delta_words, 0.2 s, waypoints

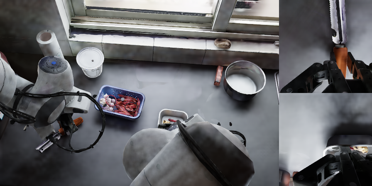R 126 940 394, 8 81 58, -99 0 15, 3. L -253 943 386, -12 99 -10, -64 0 77, 24. Camera 966, 0 87 49, 100 0 0

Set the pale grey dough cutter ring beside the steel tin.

R tipaway 0 close 2 L left 2 up 2 away 8 tipaway 0 close 24
